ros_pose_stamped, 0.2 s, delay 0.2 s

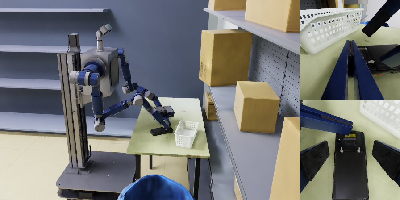R 437 -75 57, 54 30 -78, 50 -87 1, 72. L 472 -40 47, 41 -87 -29, -90 -43 0, 0. Camera 519 -1776 857, -10 93 -34, 99 10 0
right_pose: {position: {x: 0.4365, y: -0.0751, z: 0.0574}, orientation: {x: -0.912, y: -0.245, z: -0.318, w: 0.081}}
right_gripper: {position: 0.0723}
left_pose: {position: {x: 0.4723, y: -0.0404, z: 0.0468}, orientation: {x: 0.679, y: -0.429, z: 0.503, w: 0.319}}
left_gripper: {position: 0.0000}

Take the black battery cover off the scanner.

right_pose: {position: {x: 0.4237, y: -0.0831, z: 0.0606}, orientation: {x: -0.956, y: -0.255, z: -0.143, w: 0.035}}
right_gripper: {position: 0.0726}
left_pose: {position: {x: 0.4732, y: -0.0412, z: 0.0500}, orientation: {x: 0.681, y: -0.432, z: 0.498, w: 0.318}}
